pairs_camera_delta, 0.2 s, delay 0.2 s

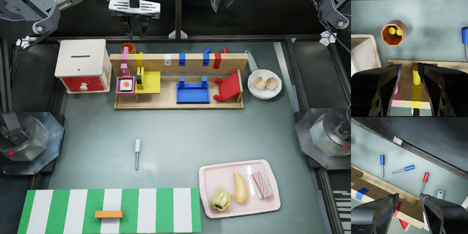R 138 -333 767, -11 40 91, 89 -37 27, 33. L -130 -267 841, -8 55 83, 100 3 7, 23. Camera 770, 1 -44 -90

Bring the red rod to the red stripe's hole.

R: position x=+35 y=+44 z=+130 rotation rx=-4.7 ry=+8.8 rz=+6.2 grip=+1 | L: position x=+0 y=+0 z=+0 grip=-1
